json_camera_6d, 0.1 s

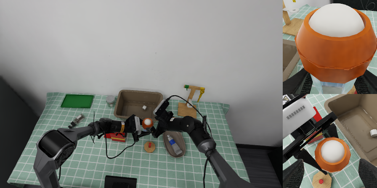R 56 142 726, -56 13 82, 59 -63 51, 72. L 30 184 805, 90 16 41, 15 76 -63, 49. Camera 872, 1 -65 -76
{"right": {"position": [0.056, 0.142, 0.726], "rotation": [-0.579, -0.768, -0.273, 0.590, -0.626, 0.510], "gripper": 0.072}, "left": {"position": [0.030, 0.184, 0.805], "rotation": [0.408, -0.626, -0.665, 0.151, 0.764, -0.627], "gripper": 0.049}}

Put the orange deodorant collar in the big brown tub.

{"right": {"position": [0.040, 0.142, 0.749], "rotation": [-0.580, -0.771, -0.265, 0.594, -0.622, 0.509], "gripper": 0.073}, "left": {"position": [0.030, 0.184, 0.804], "rotation": [0.408, -0.626, -0.664, 0.151, 0.764, -0.627], "gripper": 0.007}}
